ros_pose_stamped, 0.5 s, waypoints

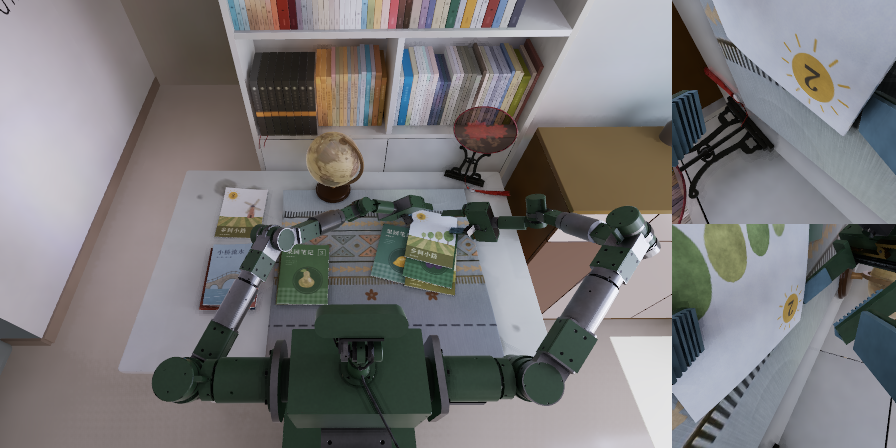R 580 -361 63, 37 77 -52, 23 46 86, 85. L 638 -262 51, 34 -74 -59, 16 66 -73, 86. Camera -191 36 1191, 56 1 -83, 0 -100 -1
right_pose: {position: {x: 0.5798, y: -0.3606, z: 0.0627}, orientation: {x: 0.196, y: 0.849, z: 0.479, w: 0.110}}
right_gripper: {position: 0.0848}
left_pose: {position: {x: 0.6385, y: -0.2623, z: 0.0512}, orientation: {x: 0.004, y: 0.890, z: -0.413, w: 0.191}}
left_gripper: {position: 0.0860}

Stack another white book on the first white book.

right_pose: {position: {x: 0.5797, y: -0.3608, z: 0.0628}, orientation: {x: 0.197, y: 0.849, z: 0.478, w: 0.110}}
right_gripper: {position: 0.0858}
left_pose: {position: {x: 0.6392, y: -0.2590, z: 0.0542}, orientation: {x: -0.009, y: 0.874, z: -0.451, w: 0.182}}
left_gripper: {position: 0.0858}
